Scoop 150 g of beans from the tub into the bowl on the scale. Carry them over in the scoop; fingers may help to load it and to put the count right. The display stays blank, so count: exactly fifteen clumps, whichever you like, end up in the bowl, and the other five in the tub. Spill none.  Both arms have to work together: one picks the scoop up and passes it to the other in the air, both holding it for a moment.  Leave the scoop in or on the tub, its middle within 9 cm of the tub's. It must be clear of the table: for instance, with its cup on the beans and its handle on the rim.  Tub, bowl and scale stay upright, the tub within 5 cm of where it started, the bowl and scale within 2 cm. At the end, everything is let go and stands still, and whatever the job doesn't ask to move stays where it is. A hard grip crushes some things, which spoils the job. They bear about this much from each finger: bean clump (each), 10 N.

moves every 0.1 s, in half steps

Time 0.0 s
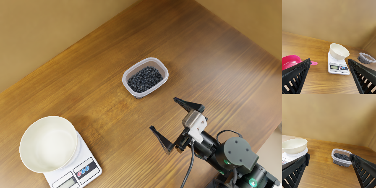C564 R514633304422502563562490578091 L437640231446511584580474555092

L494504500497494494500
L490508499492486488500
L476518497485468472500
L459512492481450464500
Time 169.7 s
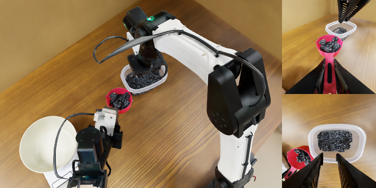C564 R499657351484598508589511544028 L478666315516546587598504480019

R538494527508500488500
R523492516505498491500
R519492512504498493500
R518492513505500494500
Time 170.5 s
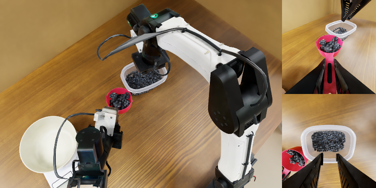C564 R503657353488599511590506544028 L478666315516546587598504480019

R504496504
hold
hold
hold
R499516507494492497500
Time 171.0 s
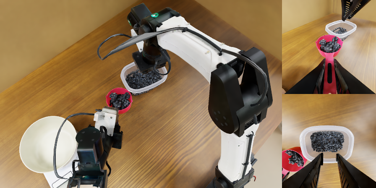C564 R503657353489599511589505545028 L478666315516546587598504480019

R496532516490486493500
R497560519484470488500
R501580511479458484500
R501582499480466487500
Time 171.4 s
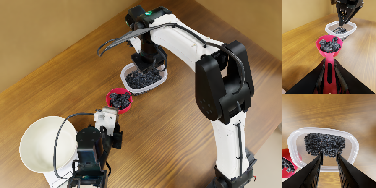C564 R503666356495600502583503555028 L478666315516546587598504480019

R502574491481478491500
R502560489484490494500
R502552489486496495500
R504544490488508495500
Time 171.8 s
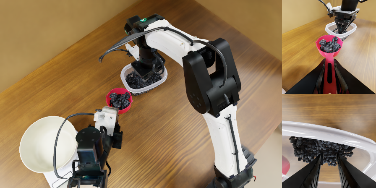C564 R504675355500600494580503560028 L478666315516546587598504480019

R502538489490518496500
R502526491494552497500
R501520493496582496500
R501512493497550497500
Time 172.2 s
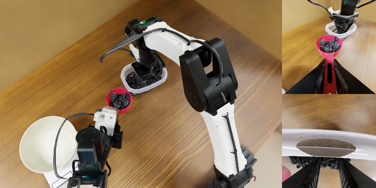C564 R504678355501600493590502543028 L478666315516546587598504480019

R498510493496506502500
R497508494496488502500
R498508493496488502500
R497508494496494502500
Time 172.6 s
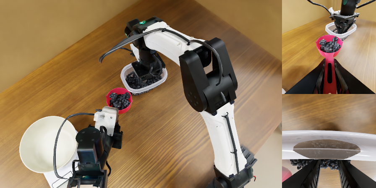C564 R504678355501600493590502544028 L478666315516546587598504480019

R497508494
R497508494
R498510493
R498508493
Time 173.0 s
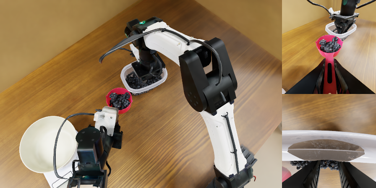C564 R504678355501600492589502545028 L478666315516546587598504480019

R498508496
R498506496
R498504496
hold
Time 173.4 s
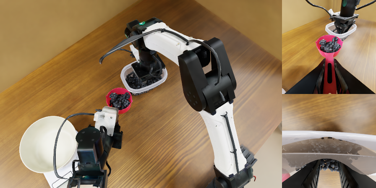C564 R504679354501600491589503545028 L478666315516546587598504480019

hold
R500500497500500500491
R501500499500500500491
R501500499500500500495
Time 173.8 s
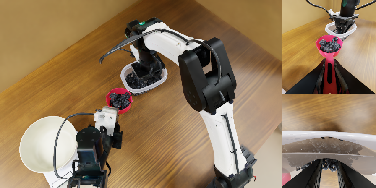C564 R504679354501600491589503545020 L478666315516546587598504480019

hold
hold
hold
R499476504506500503500
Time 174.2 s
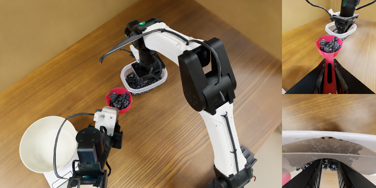C564 R504679354501600491589503545020 L478666315516546587598504480019

R495452509512500508500
R488414510520500513500
R483378509528500517500
R467368489532496521500
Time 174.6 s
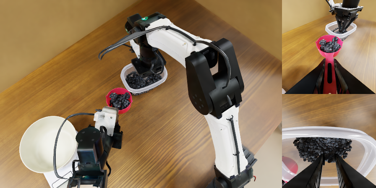C564 R504669355496600499589504545020 L478666315516546587598504480019

R454378461531494520500
R456424444518494513500
R459462444509496508500
R479486467
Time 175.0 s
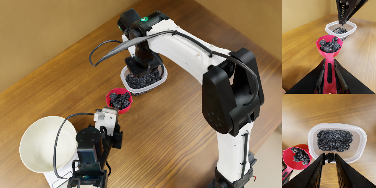C564 R498659349490599507586505550020 L478666315516546587598504480019

R492490482
R493482493506502503500
R494480495507502504500
R493478496507502504500
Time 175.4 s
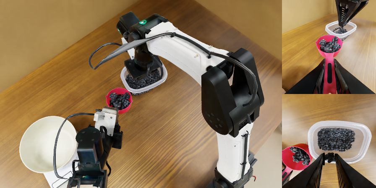C564 R498660348490599507587506549020 L478666315516546587598504480019

R493478493506502503500
R493478496506502503500
R497488497
R500496500
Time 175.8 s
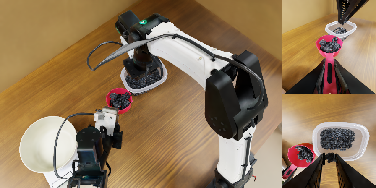C564 R496657347488599509587506549020 L478666315516546587598504480019

hold
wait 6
R490500493499498501500
R477498487497494506500
R446496464494490513500
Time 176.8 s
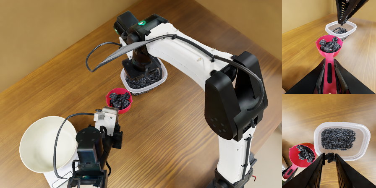C564 R496657346488599509587506549020 L478666315516546587598504480019

R421494444488486522500
R410502426481484521500
R414510416475482521500
R441524440478488512500
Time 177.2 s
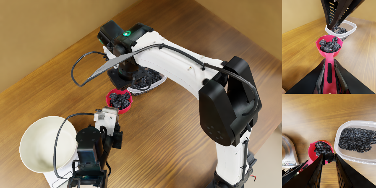C564 R483656336479598503580516557020 L478666315516546587598504480019

R467538465480494504500
R487538485484498499508
R492536490487500499508
R493524493489500501505
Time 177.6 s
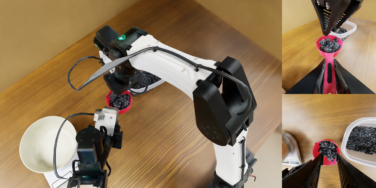C564 R481658333478598499579518558027 L478666315516546587598504480019

R493520493492500500500
R495520493492500500500
R495520493490500499500
R498490496496502504500
